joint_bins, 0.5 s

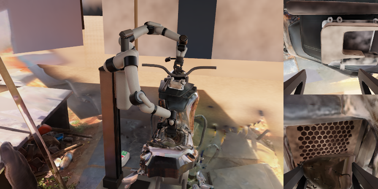R joints -23 25 -56 -76 -88 -46 -22, 386 -1 761, -5 44 -90, -8 89 45, 53. L joints -112 57 -108 -84 -19 -71 -53, 355 292 1157, -13 14 -98, -5 99 15, 71. Torso joints 720. Base. Camera 662 -1639 1674, -28 90 -34, 95 30 0

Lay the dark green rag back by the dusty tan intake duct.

114 156 125 96 156 126 115 80 128 128 128 128 128 128 128 203 128 128 128 128
